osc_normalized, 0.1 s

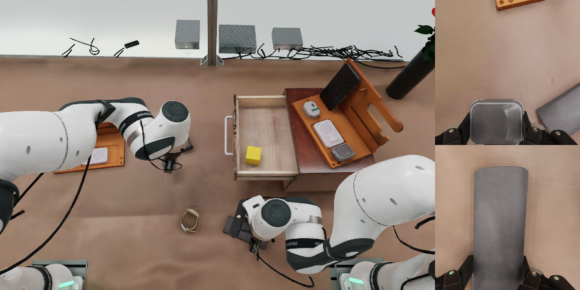R 158 -154 11, 0 1 -100, 94 -35 0, 63. L 415 156 96, 4 19 -98, 99 -11 2, 63. Camera 14 7 1021, 45 -3 -89, -1 -100 2

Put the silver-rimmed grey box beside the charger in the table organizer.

[0.000, 0.000, 0.000, 0.000, 0.000, 0.000, 0.46, 0.027, 0.073, 0.010, -0.003, -0.004, 0.018, 0.49]
